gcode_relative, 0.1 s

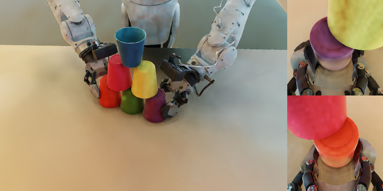R 371 -118 32, 74 47 -48, 53 -85 0, 70. L 430 32 31, 48 -74 -48, -84 -54 -1, 69. Camera 959 -10 595, -71 0 -70, 0 100 1

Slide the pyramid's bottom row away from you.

T1 G91 G1 X4.5 Y0.1 Z0.1 A-0.1 B-0.1 C0.6 S56.5
T2 G91 G1 X3.1 Y0.3 Z0.0 A0.0 B0.1 C0.4 S54.5
